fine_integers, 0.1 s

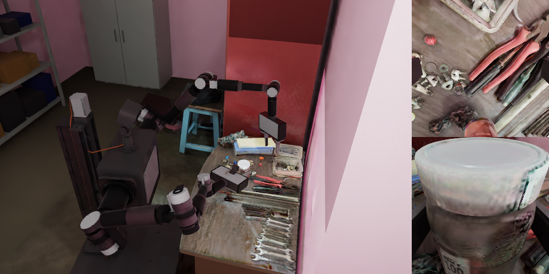R 576 90 103, 51 83 -21, 85 -52 0, 59. L 712 204 163, 10 -8 -99, 56 -82 12, 78. Base. Camera 532 -1170 1146, -9 82 -56, 99 10 0
57567,9028,10276,-17969,-10041,-14480,5890,71229,20351,16341,29047,8930,1059,7805,0,0,0

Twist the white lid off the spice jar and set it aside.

57564,9030,10275,-17973,-10042,-14475,1747,63756,13299,17882,30208,6381,354,7844,-8,2,-6
